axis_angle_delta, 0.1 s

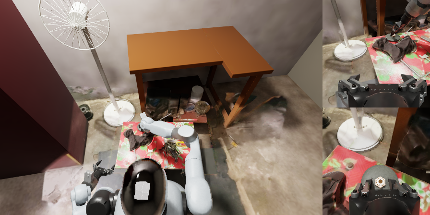R 674 127 35, 48 23 -85, 44 -90 0, 41. L 301 329 134, 80 -19 -57, -25 -97 -2, 102. Camera -117 -50 1281, 63 1 -78, 1 -100 0

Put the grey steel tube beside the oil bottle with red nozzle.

right position: -0.1 -0.1 -0.1; rotation: -0.91 0.42 0.04 0.4; gripper: 4.1
